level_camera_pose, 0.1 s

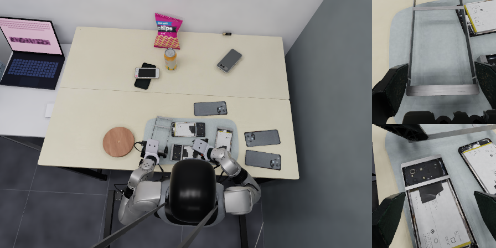R 35 958 225, -75 61 27, 36 3 93, 82. L -117 967 249, 15 64 75, 98 -1 -19, 76. Camera 1009, 1 94 34, 100 -1 0
R509739306425561527536503593082 L471742312515564575598499481076

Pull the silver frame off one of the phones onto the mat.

R508740301425561526536505593082 L468744309503565576600500496061
